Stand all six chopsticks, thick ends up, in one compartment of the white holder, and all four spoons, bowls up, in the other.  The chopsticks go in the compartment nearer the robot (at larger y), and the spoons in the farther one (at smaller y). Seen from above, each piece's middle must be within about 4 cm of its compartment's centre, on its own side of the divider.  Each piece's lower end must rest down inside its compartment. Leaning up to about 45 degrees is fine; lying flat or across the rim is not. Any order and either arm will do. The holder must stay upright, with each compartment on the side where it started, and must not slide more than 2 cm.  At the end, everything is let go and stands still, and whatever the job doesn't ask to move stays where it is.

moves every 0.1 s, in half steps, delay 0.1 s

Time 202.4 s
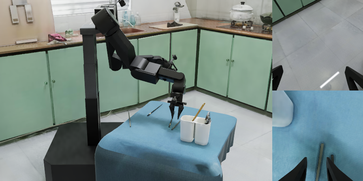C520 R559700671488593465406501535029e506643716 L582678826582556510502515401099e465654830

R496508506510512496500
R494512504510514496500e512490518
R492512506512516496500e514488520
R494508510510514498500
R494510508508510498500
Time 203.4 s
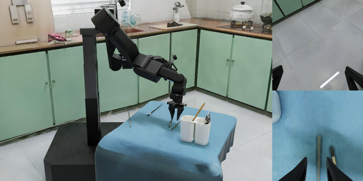C520 R560703674489597477411501546029e509641720 L582678826582556510502515401099e465654830

R492502494
R494502496
R494502496
R496500496
R496500496
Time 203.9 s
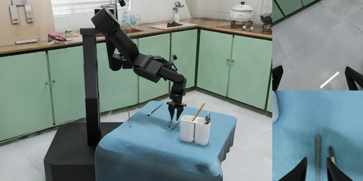C520 R559703674488597477411500546029e509641720 L582678826582556510502515401099e465654830

R496500496
R498500496
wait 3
R500504498
R500510498
R498526500
R496534498
R494540500
R498538500504500504500
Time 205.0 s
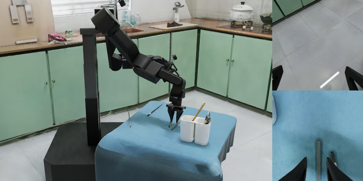C520 R559706673489596476412502547029e509641720 L582678826582556510502515401099e465654830

R500532502
R506518504
R510512504
R510514504
R506514504
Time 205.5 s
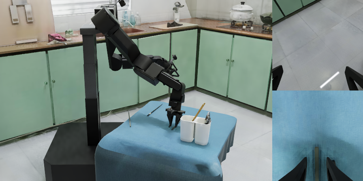C520 R557713672487596476412500548029e509641717 L582678826582556510502515401099e465654830

R506512502
R508512504
R506512504
R508506504
R508506504
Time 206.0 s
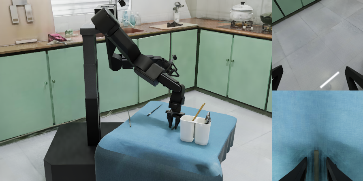C520 R557716672486596476412499548029e510641716 L582678826582556510502515401099e465654830

R508506504
R506506504
R506506504
R506506504
R506506504
R506506504
R506506504
R506506504
R506506504
R506506504
R506506504
R506506504
R506506504
R506504504
R506502504
R506502504502500498471
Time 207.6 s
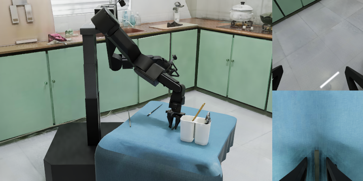C520 R557716672486596476412499548028e510641716 L582678826582556510502515401099e465654830

R506502504502500498471
R504502506502500500485
R502502504502500500495
R502502506504500500495
R502502504502500500495
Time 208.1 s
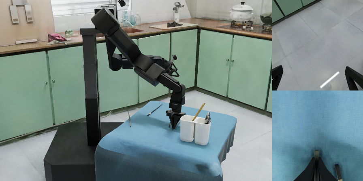C520 R558716672487596476412500548005e510641716 L582678826582556510502515401099e465654830

R502496504
R502490504
R502474502
R504462500
R506462494494498498495
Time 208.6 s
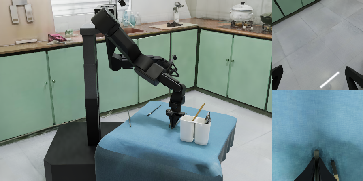C520 R557715673486597481413497549005e510640716 L582678826582556510502515401099e465654830

R504470490494498498495
R502480486494498498495
R502488490494498498495
R498494494494498500495
R496496494
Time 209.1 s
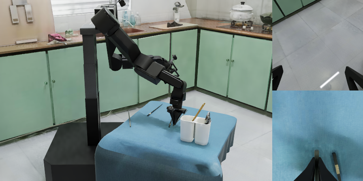C520 R559710673488597481412499548005e510640717 L582678826582556510502515401099e465654830

R496496496
R496496494
R496498498
R494500498
hold
hold
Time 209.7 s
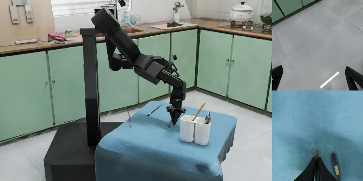C520 R559710673488597479412499547005e510640718 L582678826582556510502515401099e465654830

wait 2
R506494496498498502495
R512486494494494504495
R532472491488484506495
R548460485484478506495
R566448489482472506495
